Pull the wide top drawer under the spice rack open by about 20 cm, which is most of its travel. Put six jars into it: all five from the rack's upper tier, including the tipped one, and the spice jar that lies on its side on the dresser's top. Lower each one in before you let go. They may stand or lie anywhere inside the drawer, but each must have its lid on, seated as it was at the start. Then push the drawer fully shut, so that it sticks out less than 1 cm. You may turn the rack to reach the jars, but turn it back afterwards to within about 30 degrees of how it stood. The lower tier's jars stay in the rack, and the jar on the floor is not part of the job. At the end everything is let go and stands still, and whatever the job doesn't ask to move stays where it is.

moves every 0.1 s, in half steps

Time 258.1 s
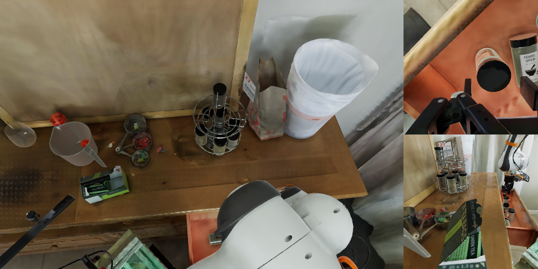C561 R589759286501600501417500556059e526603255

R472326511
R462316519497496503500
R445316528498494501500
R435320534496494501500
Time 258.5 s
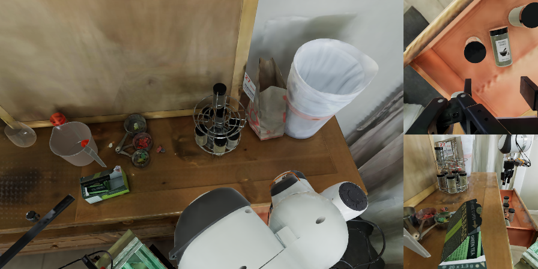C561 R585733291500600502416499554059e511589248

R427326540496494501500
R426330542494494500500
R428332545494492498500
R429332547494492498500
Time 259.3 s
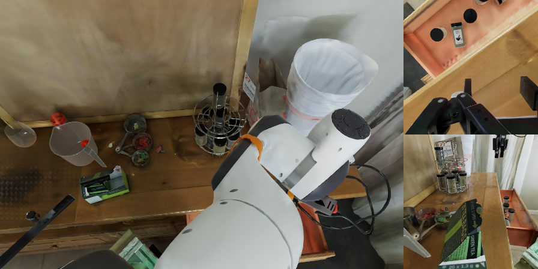C561 R562683310499600503411498546059e483576229

R433360594495492496500
R432372606492492498500
R428386619494494498500
R427398629494494500500
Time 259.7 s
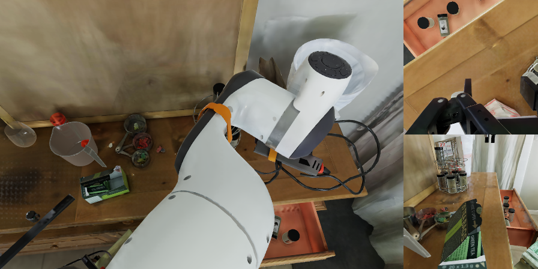C561 R548663325500600503409499541059e479576228

R426416642494494500500
R427432654493494502500
R428452667493494502500
R427466675493496502500
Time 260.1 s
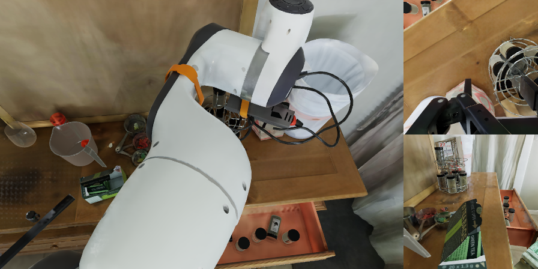C561 R533651345500600503407499537059e481577236

R430480680493496502500
R434488681492496500500
R439498680492496500500
R441504677492496500500
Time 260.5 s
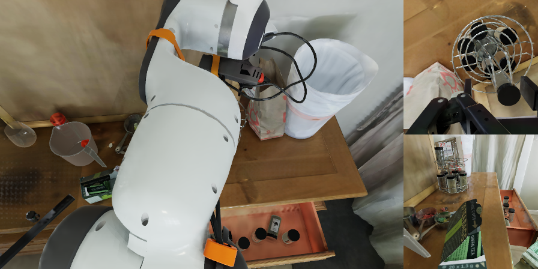C561 R518648368500600502405499532059e486582251

R465534638494500500500
R490560599494502498500
R513556558494504498500
R524536533497504497500
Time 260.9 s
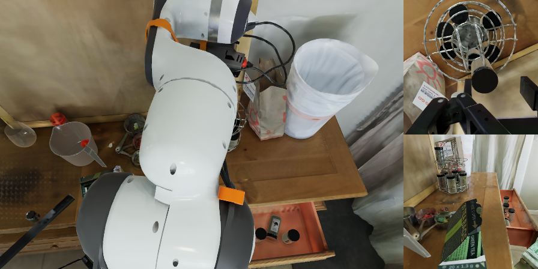C561 R512654380498600500405499531059e489588263

R524512525
R521500522
R521500522
R519504520
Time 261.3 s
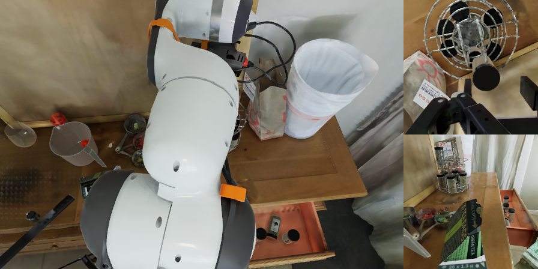C561 R513654381499600500405499531059e490589264

R516508517
R511510513
R504508509
R501502504
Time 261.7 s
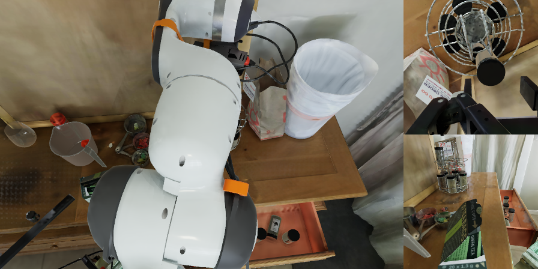C561 R515656383500600500405500532059e491590266

hold
R497496495
R498496493
R498498493
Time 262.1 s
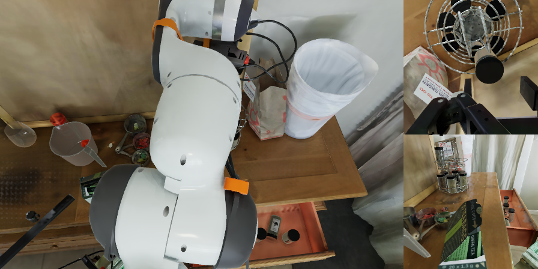C561 R515656384500600501405500532059e491590267

R500498492
R500498492
R500498492
R500498494
R500498494
R501498496
R501524498
R501550502
R499574502
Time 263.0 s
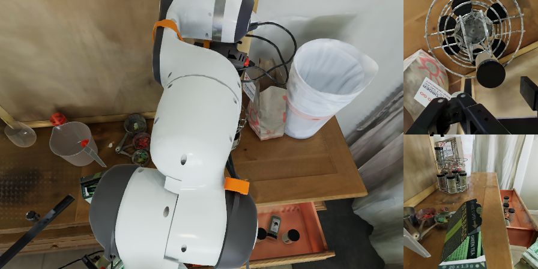C561 R515658383500600499405500532059e491590267

R500588506
R502584507
R502574507
R502550507504500499460
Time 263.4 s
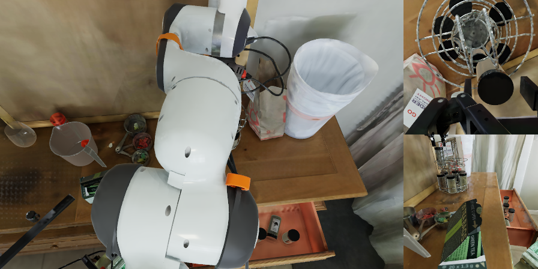C561 R514667382500600498405500532059e492591267

R502530507504500499460
R504516509504500499460
R503512511504502499460
R503512511504502499460
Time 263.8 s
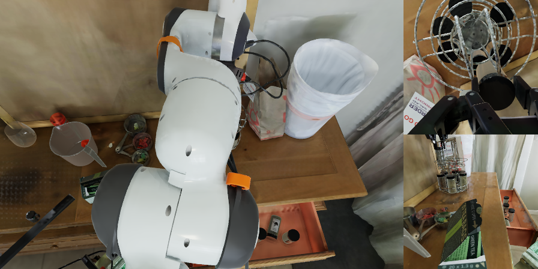C561 R514670382500600498405500532044e492591267

R503512511504500499460
R503512511504500499460
R502510509
R500510506
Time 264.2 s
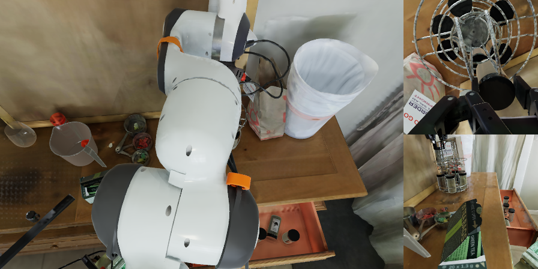C561 R515670383500600499405500532044e492591267

R501510504
R500510500
R499504496
R498496491
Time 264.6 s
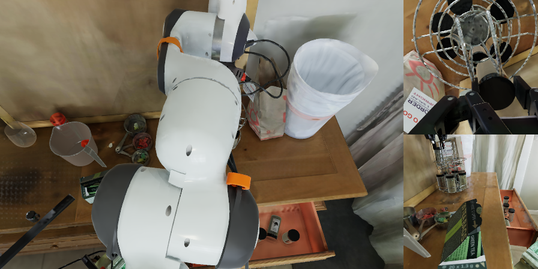C561 R515670384500600500405500532044e492591267

R499482489
R497470489
R497452489
R497434489
R496418491
